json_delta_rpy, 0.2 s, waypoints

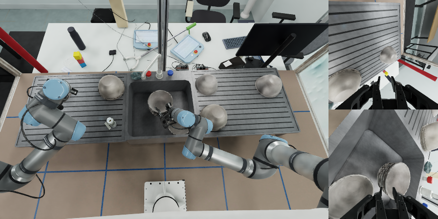R 549 -33 197, 48 23 -85, 76 38 53, 36. L 612 530 423, 48 41 -77, 19 81 55, 36. Camera 164 29 1186, 37 -3 -93, -3 -100 2

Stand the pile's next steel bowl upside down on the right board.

{"right": {"position": {"x": -1.5, "y": 1.3, "z": -0.7}, "rotation": {"roll": 0.2, "pitch": 0.1, "yaw": 0.0}, "grip": 0.42}, "left": {"position": {"x": -0.1, "y": 0.2, "z": -0.1}}}
